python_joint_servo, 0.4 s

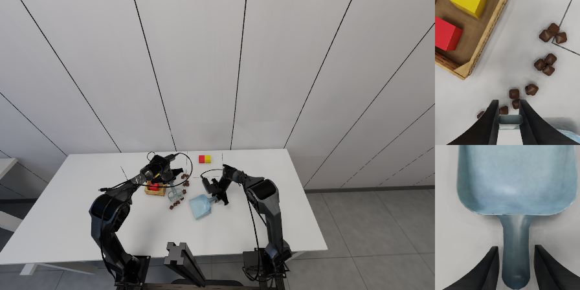R joints 27 120 -72 28 50 -108, 306 -68 44, -14 34 -93, 91 41 1, 33. L joints -22 105 -79 8 60 -51, 370 176 145, 18 4 -98, 41 -91 4, 18. Camera -119 -59 967, 67 -3 -74, -4 -100 0
right.servo_j([0.463, 2.102, -1.262, 0.496, 0.870, -1.883])
right.gripper.move(0.033)
left.servo_j([-0.383, 1.826, -1.384, 0.134, 1.045, -0.887])
left.gripper.move(0.018)

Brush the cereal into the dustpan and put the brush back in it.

right.servo_j([0.381, 2.209, -1.474, 0.441, 0.934, -1.734])
right.gripper.move(0.000)
left.servo_j([-0.414, 1.908, -1.482, 0.324, 0.895, -0.909])
left.gripper.move(0.000)
